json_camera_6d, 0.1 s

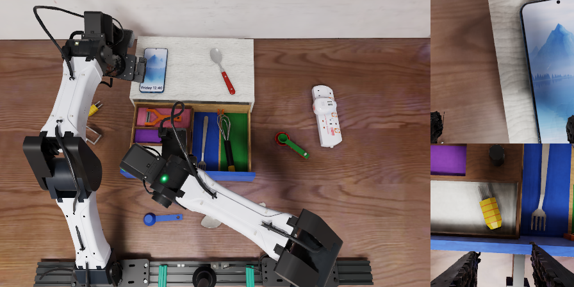R -95 53 742, -4 -13 99, 100 -5 3, 38. L -257 -217 850, 7 -12 99, 98 18 -4, 92. Camera 866, 1 -32 -95
{"right": {"position": [-0.095, 0.053, 0.742], "rotation": [-0.047, -0.991, -0.127, 0.998, -0.052, 0.031], "gripper": 0.038}, "left": {"position": [-0.257, -0.217, 0.850], "rotation": [0.172, -0.976, -0.133, 0.983, 0.179, -0.045], "gripper": 0.092}}

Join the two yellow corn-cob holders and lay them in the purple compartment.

{"right": {"position": [-0.120, 0.035, 0.770], "rotation": [-0.261, -0.953, 0.155, 0.963, -0.247, 0.104], "gripper": 0.038}, "left": {"position": [-0.324, -0.187, 0.856], "rotation": [0.470, -0.880, -0.069, 0.877, 0.474, -0.076], "gripper": 0.093}}
